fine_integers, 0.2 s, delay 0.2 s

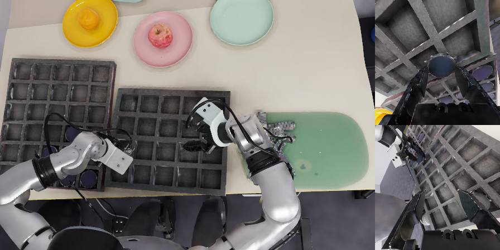R 286 -95 109, 0 78 -62, 71 -44 -55, 64. L 254 138 47, -1 1 -100, -84 54 2, 47. Camera 147 -203 867, 22 16 -96, 2 -99 -16
28632,-9494,10911,-21023,-8729,-4254,6409,25437,13804,4720,15080,-27489,-233,4737

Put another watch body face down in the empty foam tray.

28416,-8977,11426,-20216,-8377,-4575,6534,25583,13746,7271,14847,-27252,847,3732
